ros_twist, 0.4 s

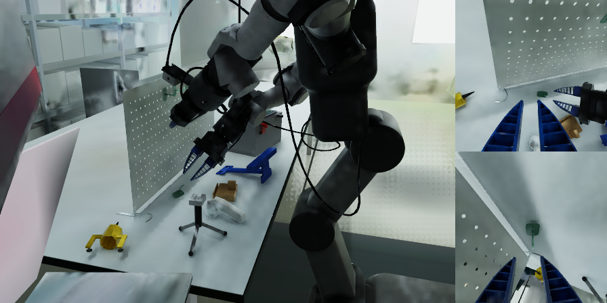R 409 93 74, 54 46 -71, -84 29 -45, 31. L 373 256 290, 68 -39 -62, -29 -92 25, 18. Camera -49 1175 575, 27 -90 -34, -96 -29 0

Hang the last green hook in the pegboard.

right_twist: {linear: {x: -0.001, y: 0.004, z: -0.001}, angular: {x: 0.02, y: 0.03, z: 0.01}}
right_gripper: {position: 0.030}
left_twist: {linear: {x: -0.019, y: 0.081, z: -0.018}, angular: {x: 0.33, y: -0.29, z: -0.19}}
left_gripper: {position: 0.019}
